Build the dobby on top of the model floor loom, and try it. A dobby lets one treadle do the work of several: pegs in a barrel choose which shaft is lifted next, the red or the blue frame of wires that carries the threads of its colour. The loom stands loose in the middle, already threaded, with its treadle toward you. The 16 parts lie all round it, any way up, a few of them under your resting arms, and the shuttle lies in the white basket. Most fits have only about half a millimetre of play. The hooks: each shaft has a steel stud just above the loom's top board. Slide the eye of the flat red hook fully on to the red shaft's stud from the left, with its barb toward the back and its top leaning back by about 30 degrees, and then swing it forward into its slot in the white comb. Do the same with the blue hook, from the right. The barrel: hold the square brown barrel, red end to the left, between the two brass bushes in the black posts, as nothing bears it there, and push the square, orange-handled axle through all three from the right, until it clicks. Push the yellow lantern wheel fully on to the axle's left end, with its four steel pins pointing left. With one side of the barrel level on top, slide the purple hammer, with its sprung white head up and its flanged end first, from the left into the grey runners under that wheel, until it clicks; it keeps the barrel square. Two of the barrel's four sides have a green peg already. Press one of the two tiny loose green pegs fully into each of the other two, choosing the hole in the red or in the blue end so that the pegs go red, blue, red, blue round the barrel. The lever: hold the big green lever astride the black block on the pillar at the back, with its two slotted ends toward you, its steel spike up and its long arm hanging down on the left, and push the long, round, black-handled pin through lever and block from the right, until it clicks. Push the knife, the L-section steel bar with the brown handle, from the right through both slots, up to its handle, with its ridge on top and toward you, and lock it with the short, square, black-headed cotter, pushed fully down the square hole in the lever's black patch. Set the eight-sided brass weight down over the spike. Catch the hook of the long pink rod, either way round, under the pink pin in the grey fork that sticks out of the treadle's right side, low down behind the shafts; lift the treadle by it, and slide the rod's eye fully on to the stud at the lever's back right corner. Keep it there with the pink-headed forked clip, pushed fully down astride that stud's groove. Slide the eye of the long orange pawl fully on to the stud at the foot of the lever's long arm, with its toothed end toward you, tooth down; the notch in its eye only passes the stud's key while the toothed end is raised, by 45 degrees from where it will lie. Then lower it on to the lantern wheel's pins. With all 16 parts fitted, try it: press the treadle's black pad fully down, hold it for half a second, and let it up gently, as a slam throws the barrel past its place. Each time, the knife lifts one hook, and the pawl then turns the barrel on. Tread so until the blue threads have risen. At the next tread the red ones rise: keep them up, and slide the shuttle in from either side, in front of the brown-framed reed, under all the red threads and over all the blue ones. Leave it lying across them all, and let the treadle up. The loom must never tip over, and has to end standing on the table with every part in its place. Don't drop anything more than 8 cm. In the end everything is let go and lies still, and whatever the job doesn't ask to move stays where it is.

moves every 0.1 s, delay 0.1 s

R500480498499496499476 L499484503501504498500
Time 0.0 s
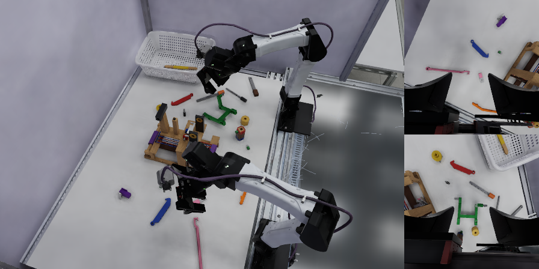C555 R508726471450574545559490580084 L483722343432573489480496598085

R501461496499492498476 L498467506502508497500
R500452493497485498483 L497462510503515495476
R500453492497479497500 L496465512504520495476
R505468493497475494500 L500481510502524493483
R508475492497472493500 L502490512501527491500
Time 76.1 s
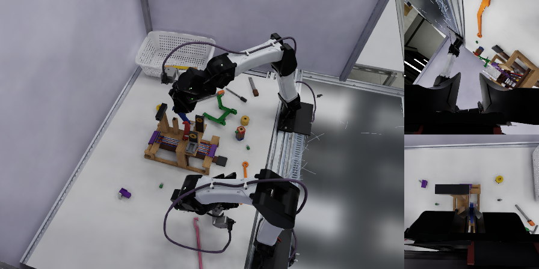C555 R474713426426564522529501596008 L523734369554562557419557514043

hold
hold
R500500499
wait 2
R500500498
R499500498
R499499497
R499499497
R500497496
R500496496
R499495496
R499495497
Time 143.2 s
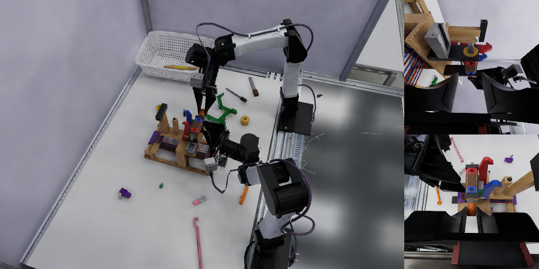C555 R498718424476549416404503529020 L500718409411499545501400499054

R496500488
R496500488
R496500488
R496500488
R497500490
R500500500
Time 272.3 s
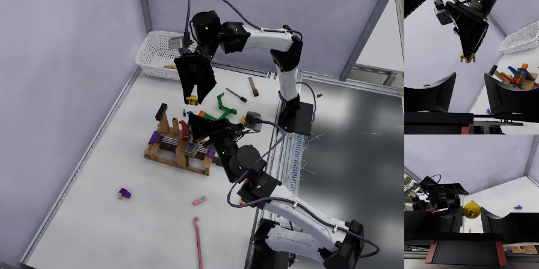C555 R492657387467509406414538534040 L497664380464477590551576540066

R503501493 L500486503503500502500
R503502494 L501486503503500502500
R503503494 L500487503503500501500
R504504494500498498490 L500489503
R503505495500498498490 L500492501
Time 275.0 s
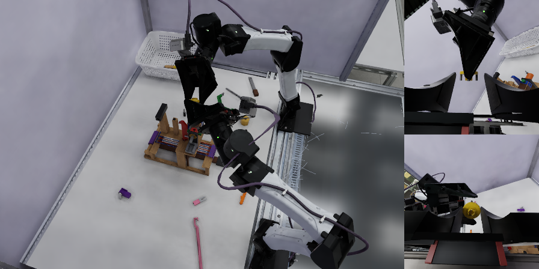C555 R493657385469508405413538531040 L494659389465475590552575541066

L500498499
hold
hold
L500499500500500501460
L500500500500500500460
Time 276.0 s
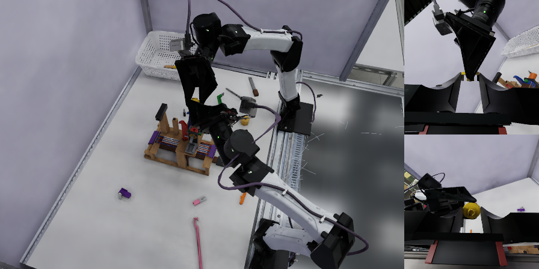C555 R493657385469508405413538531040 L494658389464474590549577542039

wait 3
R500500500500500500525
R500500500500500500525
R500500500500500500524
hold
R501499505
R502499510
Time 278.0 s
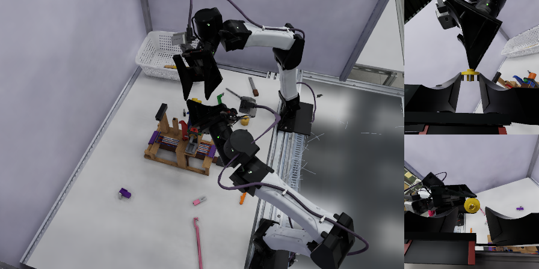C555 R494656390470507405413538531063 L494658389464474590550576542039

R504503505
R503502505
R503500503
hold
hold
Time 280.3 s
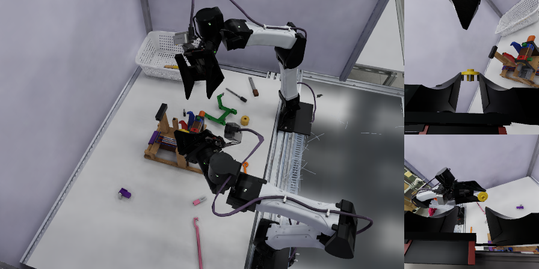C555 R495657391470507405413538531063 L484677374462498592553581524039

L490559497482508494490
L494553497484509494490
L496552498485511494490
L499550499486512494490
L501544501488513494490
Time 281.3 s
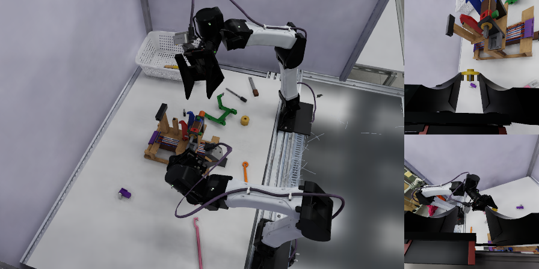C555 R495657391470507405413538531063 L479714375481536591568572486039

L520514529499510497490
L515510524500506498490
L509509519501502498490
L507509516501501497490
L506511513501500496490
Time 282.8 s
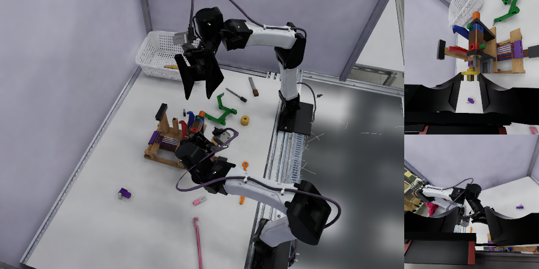C555 R495657391470507405413538531063 L487716391490537593567571479039

L504513500499501497490
L504513500499501497490
L504511500499502497490
L502507501
L502502501
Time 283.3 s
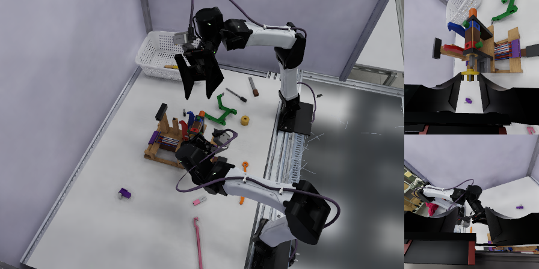C555 R495657391470507405413538531063 L487719391491538592569569478039

L502500501
L503498500
L502498500
L502498500
hold
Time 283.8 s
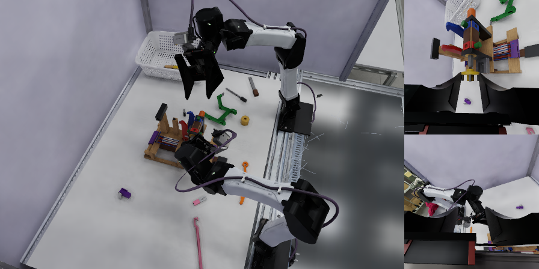C555 R495657391470507405413538531063 L488719391492538592569569477039

hold
hold
hold
L500499500
L501500501
L501499502
L501499502
L501499502
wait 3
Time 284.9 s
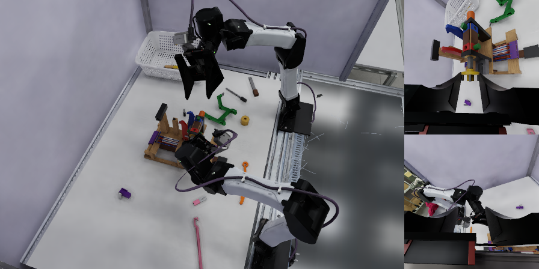C555 R495657391470507405413538531063 L488719392493538592569569477039

hold
hold
L498499499
L498499499
hold
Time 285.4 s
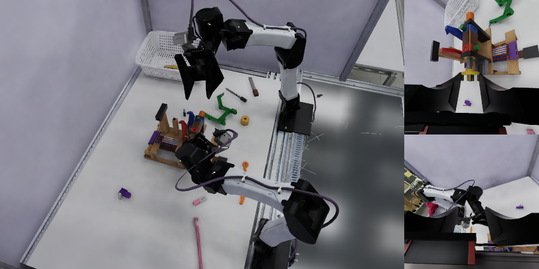C555 R495657391470507405413538531063 L488719392494538592568569477039

hold
hold
hold
hold
hold
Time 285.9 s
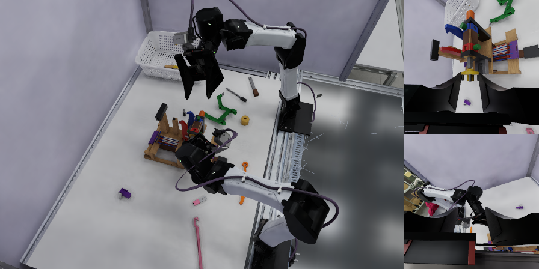C555 R495657391470507405413538531063 L488719392493538592569569477039

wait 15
L500500501
hold
hold
L501501502
L501501502
L501501502
L501501502
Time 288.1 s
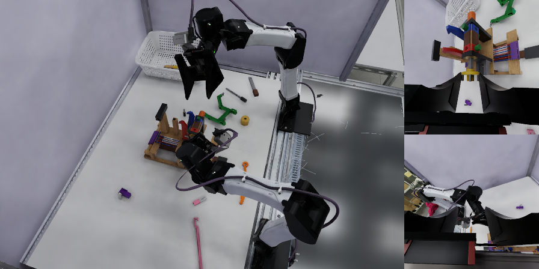C555 R495657391470507405413538531063 L488719392492538592568569477039

L501501502
L500501502
L500501502
L500501502
L500501502
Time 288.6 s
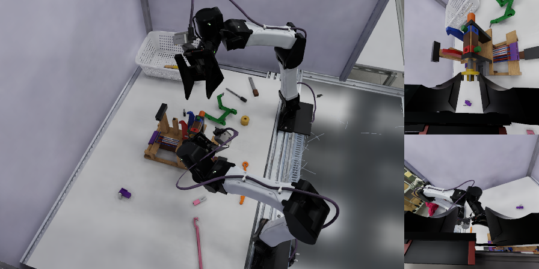C555 R495657391470507405413538531063 L489719393493538592568569477039

L500501502
L500501502
L500501502
L500501502
L499501502
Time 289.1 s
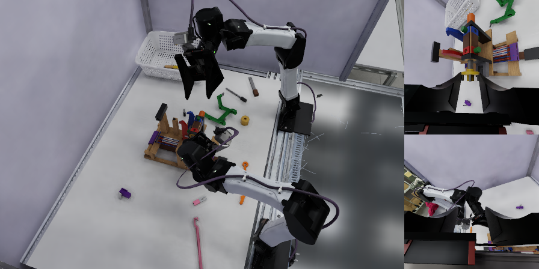C555 R495657391470507405413538531063 L489719393492538592569569477039

L500501502
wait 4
L500501502
L500501504
L501501504
L501501504
L500500504
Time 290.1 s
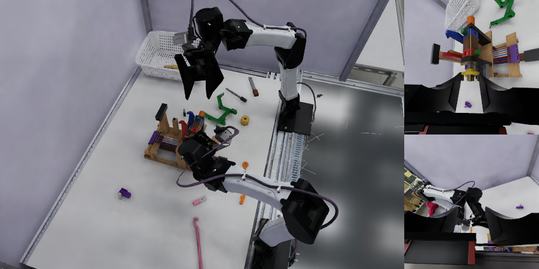C555 R495657391470507405413538531063 L489719395493538592568569477039

L501501504
L501501504
L500500504
L501501504
L501500504
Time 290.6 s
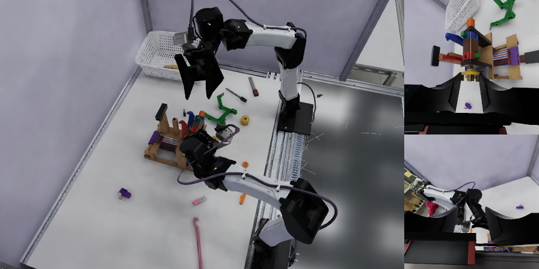C555 R495657391470507405413538531063 L490719397493537592568570477039

L500500503
L500500502
L500500502
hold
L500500502
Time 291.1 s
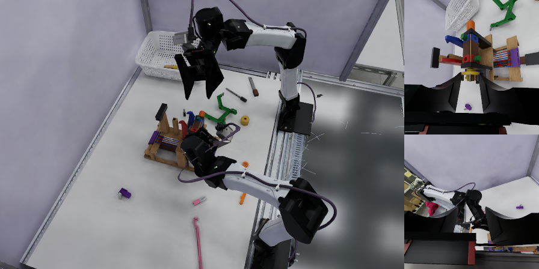C555 R495657391470507405413538531063 L490719398493537592568570477039

hold
L500500502
hold
L500500502
L500500503
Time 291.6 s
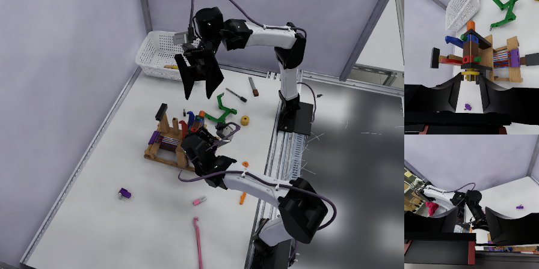C555 R495657391470507405413538531063 L490719398492537592568570477039

L500500503
L501500503
L500500500
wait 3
L500500500500500500526
L500500500500500500526
L500500500500500500525
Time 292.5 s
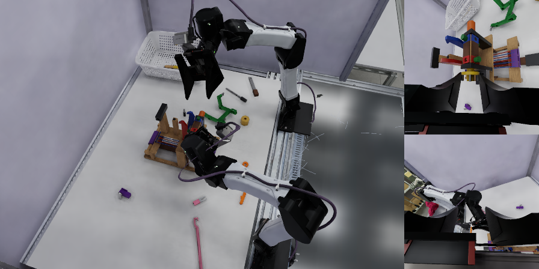C555 R495657391470507405413538531063 L490719398492538592568569478051

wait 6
L499497494
L500496491
L501495488
L501495488
L503493488
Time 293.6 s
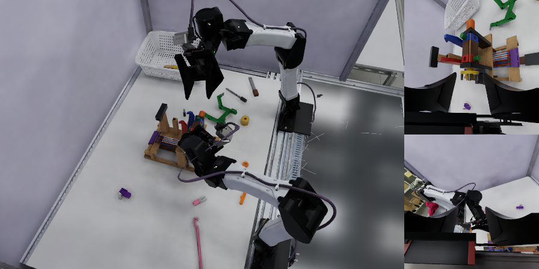C555 R495657391470507405413538531063 L490719397492538592569569478064

L505492488
L505492487
L505491487
L505493489
L505494492
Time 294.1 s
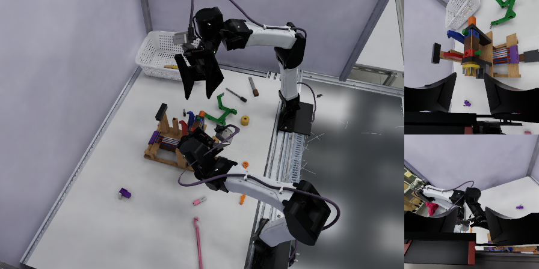C555 R495657391470507405413538531063 L490718394491538592569569478064

L505495494
L504495495
L504495496
L504495496
L503495496
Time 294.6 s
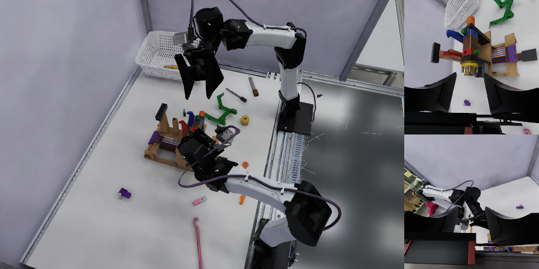C555 R495657391470507405413538531063 L490718393492538592569568478064

L502497498
hold
hold
hold
hold
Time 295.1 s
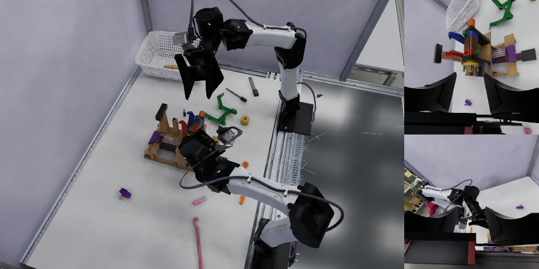C555 R495657391470507405413538531063 L491716392493537593568570477064

L497498488499499499500
L495494476499498498500
L485495467500492495482
L480496466500487493482
L475504475501484490487
L471511482501481487500
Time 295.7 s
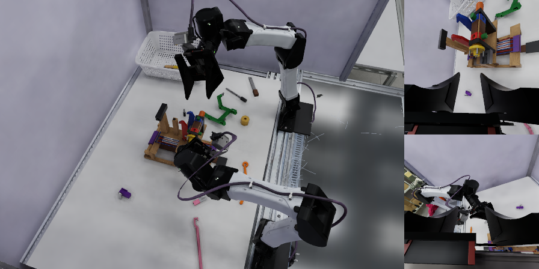C555 R495657391470507405413538531063 L485714383485538591572568484047

L467516488501479486500
L460521491501476486500
L457524492501474487500
L456523492501472488500
L457522491502471489500
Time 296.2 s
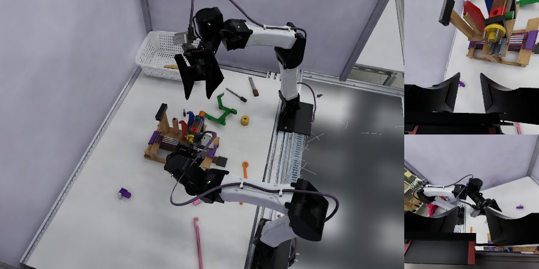C555 R495657391470507405413538531063 L475720379471540587583556501047

L457523491502470490500
L459524490503470490500
L460525490503470491500
L463524489504470491500
L464524489505470492500
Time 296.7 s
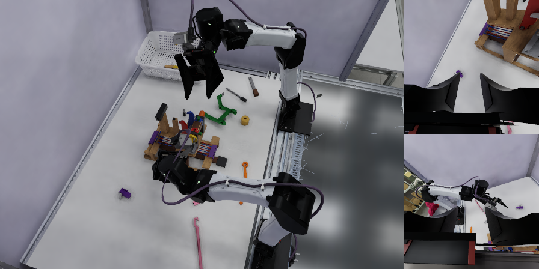C555 R495657391470507405413538531063 L462727376452545575585545528047

L466524488505470493500
L467524488505470494500
L469524487506470495500
L470524487506470496500
L471524486506470497500
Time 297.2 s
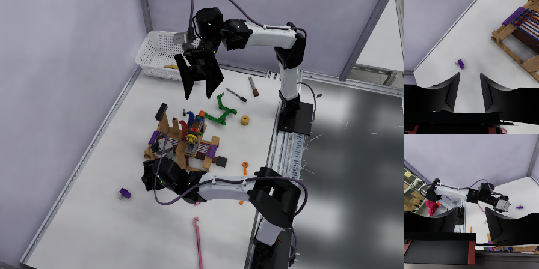C555 R495657391470507405413538531063 L451737371435548559576535555047

L472525485507469497500
L472527484507469498500
L472526484507471499500
L476520488506476501500
L478515493505482502500
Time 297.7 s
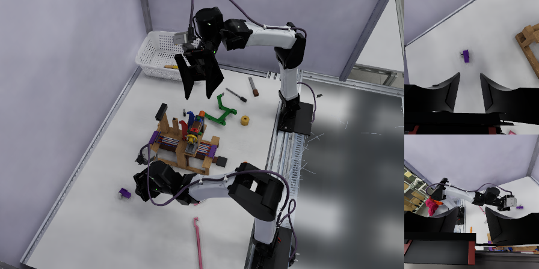C555 R495657391470507405413538531063 L444749365424552539558527577047

L478509497504486504500
L479506500504489505500
L481507500503491505500
L485507499503492505500
L486505500503493504500
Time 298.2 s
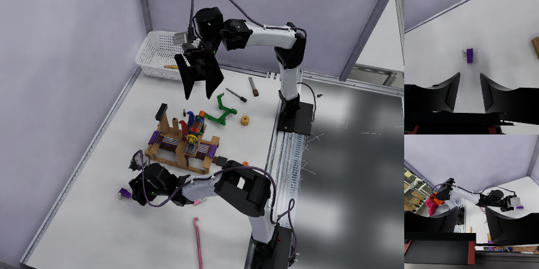C555 R495657391470507405413538531063 L439755364421552532550524583047

L486504500502494504500
L487503501502494504500
L487504500502494504500
L489504499502494504500
L491502499502494504500
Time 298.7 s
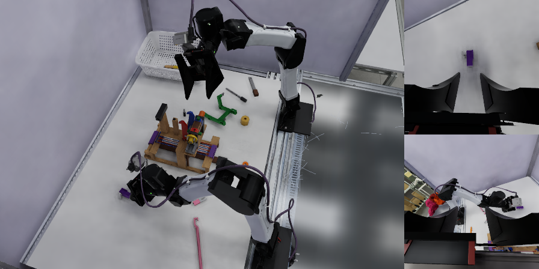C555 R495657391470507405413538531063 L437757365420552531548524584047

L492499499502495504500
L492498499501495504500
L493498499501495504500
L493499499501495503500
L495499499501496503500
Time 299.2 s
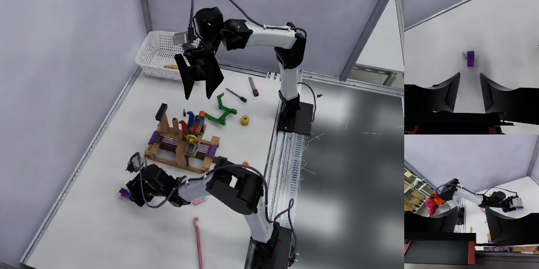C555 R495657391470507405413538531063 L435758364419550530546524585047

L496499499501497502500
L498498500
hold
hold
L502502501
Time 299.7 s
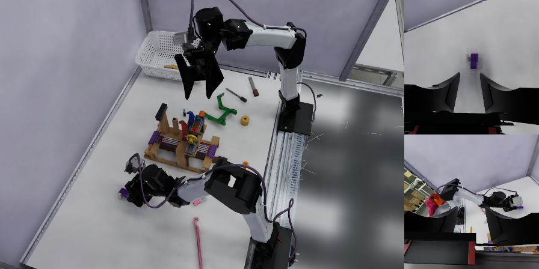C555 R495657391470507405413538531063 L434757364416548527542524587047

L502502501
L502502501
L502502501
L502502501
L502502501
L502502501
L502502501
L502502501
L502502501
L501502500
L501502500
L501502499
L501502499
L501502499
L499506502499500499495
L497510505500500499495
L494513506
L491509507
L489499506502500503500
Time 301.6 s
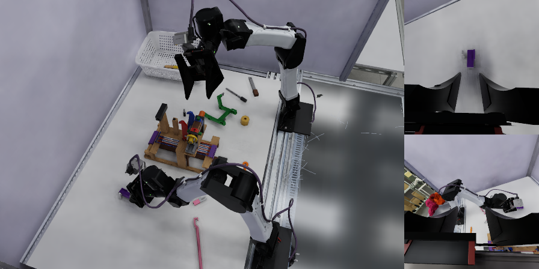C555 R495657391470507405413538531063 L434763364418552527544524587042

L487493505502499504500
L486492505502499504500
L487493504502499504500
L488495504502499504500
L490497503502499504500
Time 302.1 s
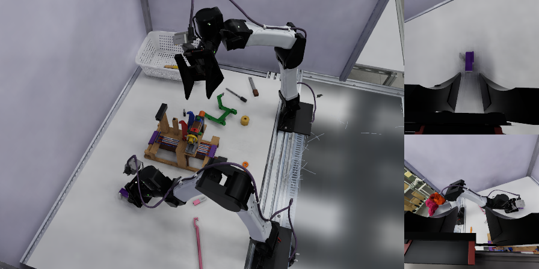C555 R495657391470507405413538531063 L432765365418551527543524587042

L490498502502499503500
L491499502
L493499501
L495500500
L496499499
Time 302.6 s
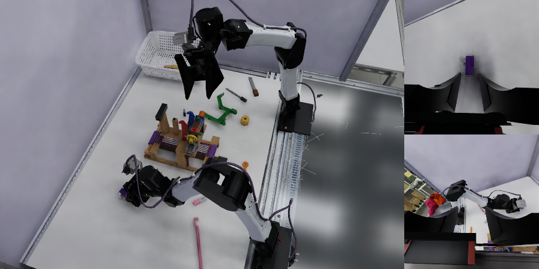C555 R495657391470507405413538531063 L430765366417549527543524587042

L496499499
L496500499
L496500499
L497499500
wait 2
L500500499500500500460
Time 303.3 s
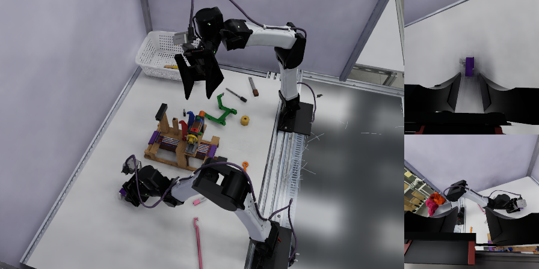C555 R495657391470507405413538531063 L429765367417549527543524587042

L500500499500500500460
L500499500500500500473
L500498501500500500485
L500498500500500501485
L500498500500500500485
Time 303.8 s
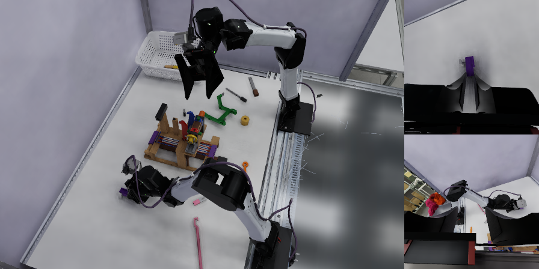C555 R495657391470507405413538531063 L429765367417549527543524587016

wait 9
L501493500
L503488500
L505479500500501501490
L507470500
L511460502498506505490
L514452505497511509490
L518458506495517512490
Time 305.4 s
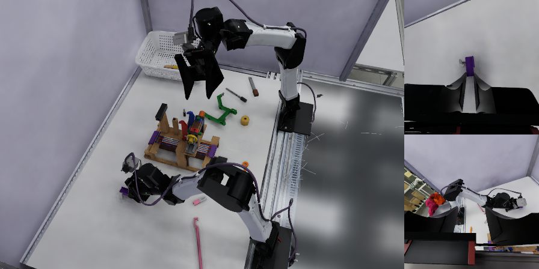C555 R495657391470507405413538531063 L431759366418550527543524587016

L522469506493522513490
L522480507491524515490
L519483507492525517490
L515477507493526520490
L512470505495526523490
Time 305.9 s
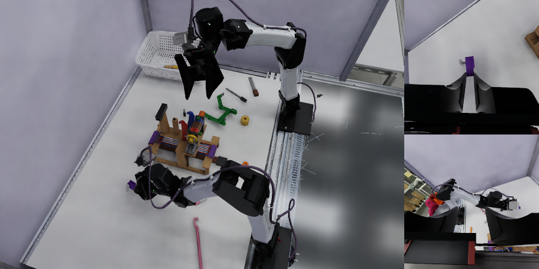C555 R495657391470507405413538531063 L440754368422546542559535572016

L510464501496525526490
L511464501496524527490
L513465501496524528490
L515465502496524528490
L517465500496524528490
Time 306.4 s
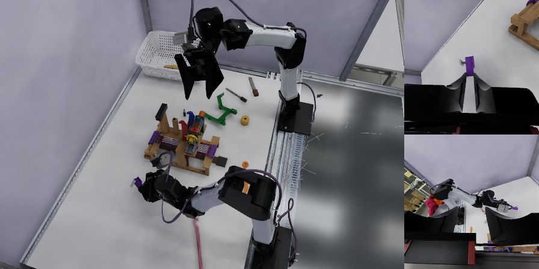C555 R495657391470507405413538531063 L444749367427534560568551553016

L519464500496523529490
L521464500495523530490
L524466501495523530490
L526467501495522530490
L528469500495522530490
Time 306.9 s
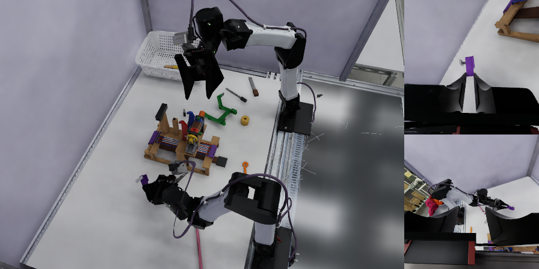C555 R495657391470507405413538531063 L450742365437521575563569534016

L530470501495521530490
L532472502494521530490
L535473503494520531490
L537475504494520531490
L538478504494519530490
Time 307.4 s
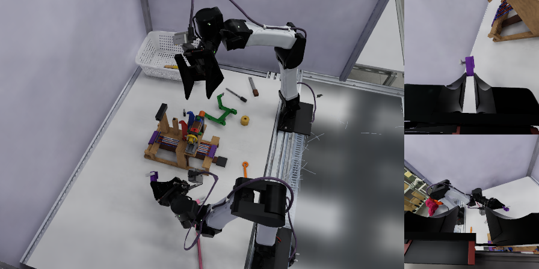C555 R495657391470507405413538531063 L459735365450510586547586517016

L539480506494519530490
L542481509494518530490
L545483512495518530490
L546486518496516528490
L543489522496514525490
